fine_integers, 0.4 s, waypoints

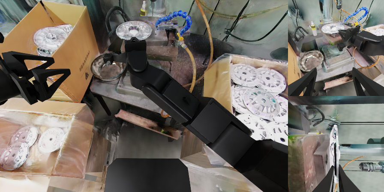R 632 65 366, 99 14 -4, 4 0 100, 7. L 438 241 433, 76 -54 -35, -58 -81 -1, 63. Base. Camera 218 25 668, 51 0 -86, 1 -100 0
63171,6454,36569,11751,13395,12929,707,43807,24099,43292,22200,-7150,15443,6269,0,0,0

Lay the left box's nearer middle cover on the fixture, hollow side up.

63171,6454,36769,11653,13390,13026,1978,43781,24121,43279,22229,-7089,15399,6388,0,0,0
